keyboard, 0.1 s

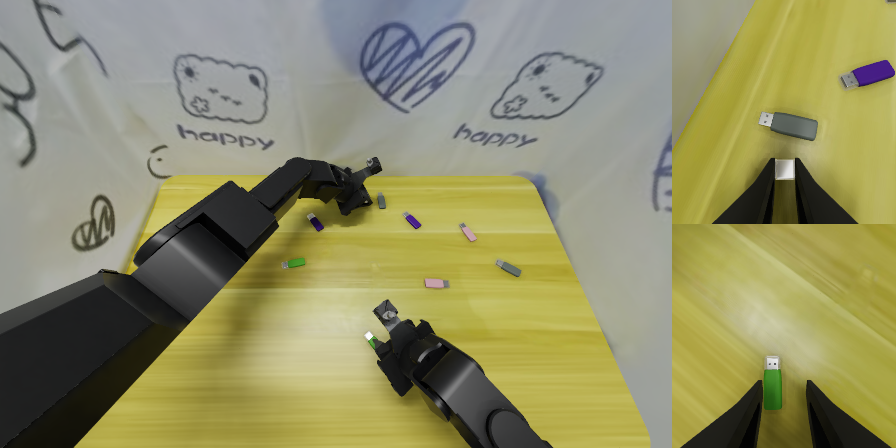R 90 539 69, -34 83 43, 78 0 62, 33. L 80 575 403, 66 72 20, 30 -1 -95, 15. Base. Camera 593, 0 87 50, 100 0 0

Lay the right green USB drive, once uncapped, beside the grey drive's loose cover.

L> x15
